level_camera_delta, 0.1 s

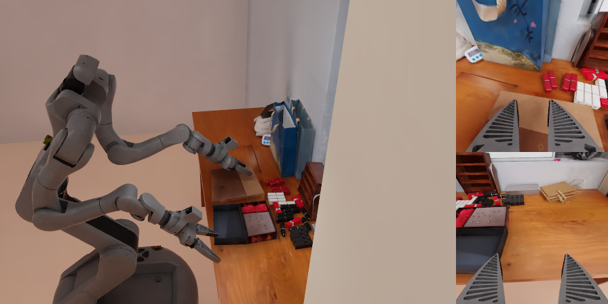R -43 1240 1177, 74 67 7, 10 0 -100, 119. L 85 1240 1668, 67 67 31, 43 0 -90, 59. Base. Camera 1328, 0 56 83, 100 0 0

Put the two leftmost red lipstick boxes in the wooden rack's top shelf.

R500500500500500500499 L500500500500500500501 B508494500
